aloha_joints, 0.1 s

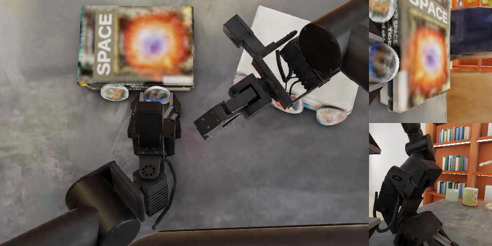R joints -48 -24 71 -63 -70 68 68, 307 8 173, -52 84 -13, 11 -8 -99, 83. L joints -11 29 -70 -86 47 -9 52, 403 87 27, 87 -3 -50, -3 -100 0, 53. Camera 154 38 911, 22 -1 -98, -2 -100 0
[-0.190, 0.511, -1.219, -1.503, 0.813, -0.164, 0.907, 0.50, -0.835, -0.414, 1.239, -1.095, -1.229, 1.188, 1.186, 0.78]

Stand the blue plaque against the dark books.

[-0.191, 0.504, -1.218, -1.490, 0.813, -0.168, 0.899, 0.38, -0.835, -0.414, 1.239, -1.095, -1.229, 1.188, 1.186, 0.78]
